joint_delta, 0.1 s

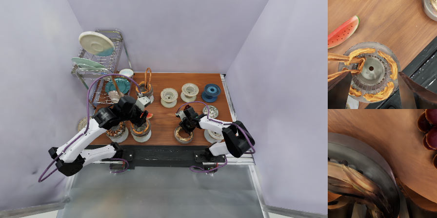R joints 33 79 33 -24 -4 -13, 194 -173 17, 24 25 -94, 73 -68 1, 33. L joints -46 55 67 -58 0 0, 170 132 262, 50 -49 -71, -71 -70 -1, 57. Camera -182 5 961, 50 0 -86, 1 -100 1

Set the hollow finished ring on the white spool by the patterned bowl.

R499486513508472505467 L500500500500500500501
